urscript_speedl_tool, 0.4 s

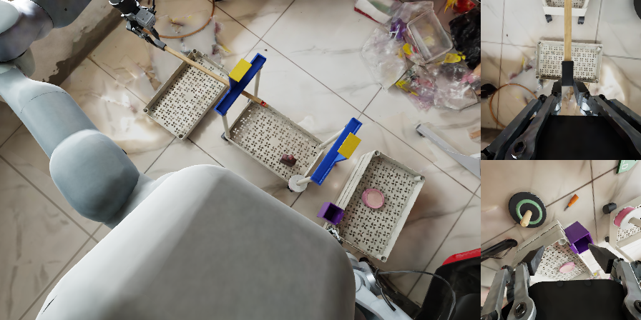R 339 1009 -115, 17 92 34, -50 -22 84, 86. L -290 873 555, 30 93 -19, -53 0 -85, 20. Camera 1181, 0 99 16, 100 0 0

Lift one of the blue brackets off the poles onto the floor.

speedl(in_tool([-0.056, 0.125, -0.049, -0.08, 0.42, 0.56]), a=5) # right
rq_move(40) # right
speedl(in_tool([0.000, 0.000, 0.000, 0.00, 0.00, 0.00]), a=5) # left
rq_move(223) # left
